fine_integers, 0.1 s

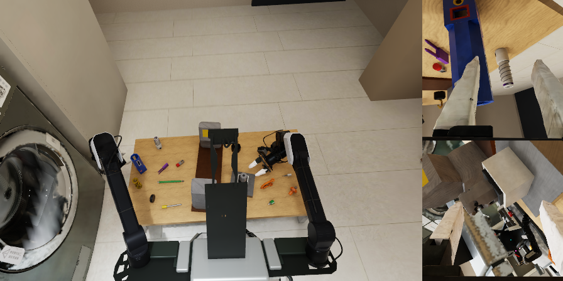R 355 -165 340, -35 84 -42, -18 -50 -84, 71. L 431 500 379, 41 -24 -88, 78 60 19, 51. Camera -189 39 1439, 56 1 -83, -3 -100 -3
35530,-16477,34002,-20404,-254,4899,7133,43077,49985,37931,12186,23537,-414,5143

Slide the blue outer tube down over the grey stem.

35524,-16487,33988,-20405,-251,4900,7122,40864,49086,36413,10458,22649,-2681,5208
